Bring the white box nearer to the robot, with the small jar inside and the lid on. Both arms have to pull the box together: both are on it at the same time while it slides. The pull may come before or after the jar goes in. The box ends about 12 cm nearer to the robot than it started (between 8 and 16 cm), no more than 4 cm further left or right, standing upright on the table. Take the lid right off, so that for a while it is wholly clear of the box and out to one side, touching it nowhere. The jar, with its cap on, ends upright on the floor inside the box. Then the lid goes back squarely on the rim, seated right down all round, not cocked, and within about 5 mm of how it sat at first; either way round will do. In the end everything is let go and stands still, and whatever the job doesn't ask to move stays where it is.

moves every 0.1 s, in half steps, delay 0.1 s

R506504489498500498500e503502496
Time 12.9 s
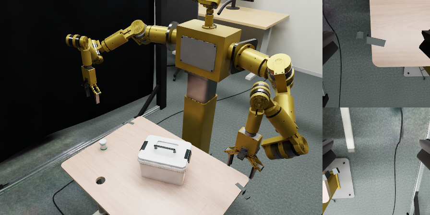C535 R392717572498600499428500570092e394666624 L585719430500600503426498567092e631671424

R525516462493502491500e508508487
R550526423487508482500e517516474 L504502499
R576534389485512471500e525522462
R598540362482514464500e535524449
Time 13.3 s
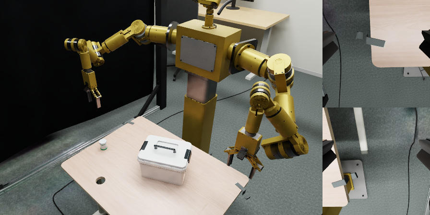C535 R401722556511599489435515574092e398669619 L585719430500600503426498567092e631671424

R616538343480518460500e542528444
R634536334483524455500e551528438
R642532331486528453500e557526437
R643530340490530454500e561522437
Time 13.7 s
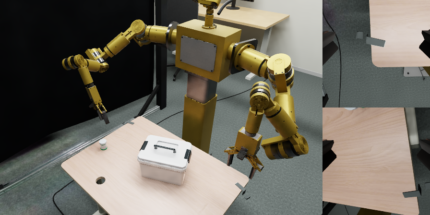C535 R427729520537588471460544581092e407674607 L585719430500600503426498567092e631671424

R639530351495532457500e563518440
R632530366501532460500e565514442
R621530385502530464500e562510448
R605530404503526470500e556506457
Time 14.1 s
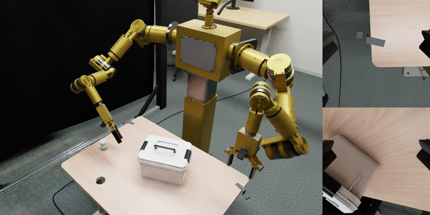C535 R453735489552574457498552586092e420677595 L585719430500600503426498567092e631671425

R583530431506522477500e547502463
R561522452507516483500e535500473
R537514474504508490500e521498483
R515504492e509502495
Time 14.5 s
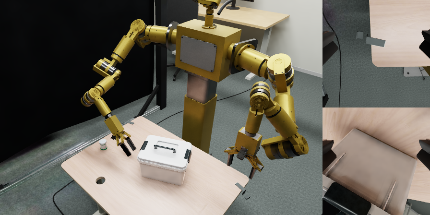C535 R466740478556568453515548587092e427677589 L585719430500600503426498567092e631671425

R504504501
R502504502
hold
R500504502
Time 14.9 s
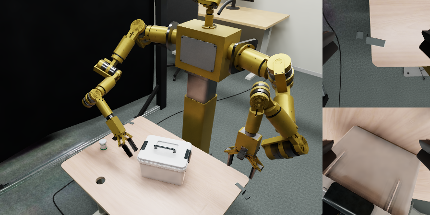C535 R466740478556568453515547587092e428677588 L585719430500600503426498567092e631671425

hold
L497500504502502500500e500500500
L494506511504506501500e504500501
L488514524510512504500e510500500
L484520536515518505500e516502501
L480524545517522505500e518500501
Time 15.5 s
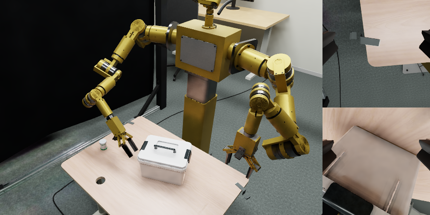C535 R466740478556568453515547587092e428677588 L582721435498600510433491573092e633671425

L475526555521526508500e520500501
L472528560524528512500e526500502
L469528564526528515500e530500501
L467526565526526517500e530498501
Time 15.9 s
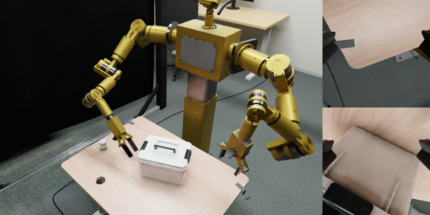C535 R466740478556568453515547587092e428677588 L575727449492596528453472583092e638671425

L463522565525524520500e530498503
L459520560525522522500e532496503
L456518553524518526500e534494504
L455518541522514528500e536494504
